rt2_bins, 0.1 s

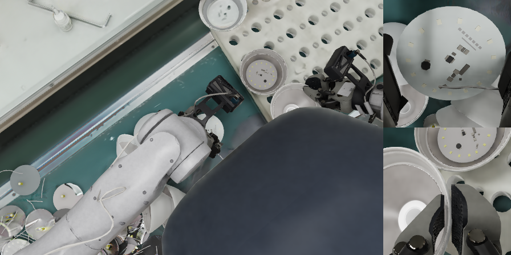R 213 -329 157, 72 41 -56, 28 -91 -30, 5. L 274 -77 194, 4 -33 -94, -99 -12 0, 75. Camera 190 25 1049, 13 -10 -99, -62 -78 0

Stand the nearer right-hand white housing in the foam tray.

0 128 128 128 128 128 128 255 128 127 129 129 127 128 120
